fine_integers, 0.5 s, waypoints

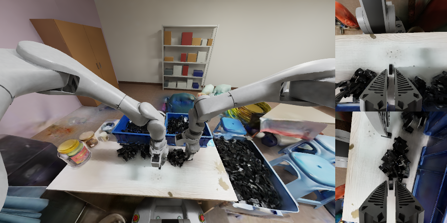R 378 -117 49, 0 0 -100, 99 13 0, 27. L 335 64 42, -1 0 -100, 7 100 0, 25. Base. Camera 52 24 643, 81 -1 -59, 0 -100 1
37808,-11661,4933,-20740,-23541,4,2713,33520,6370,4247,-1163,-31312,-14,2470,0,0,0

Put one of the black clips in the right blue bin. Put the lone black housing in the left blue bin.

37697,-11630,2600,-20649,-23647,127,2856,33408,6393,2190,-1149,-31320,-14,2627,-28,0,0
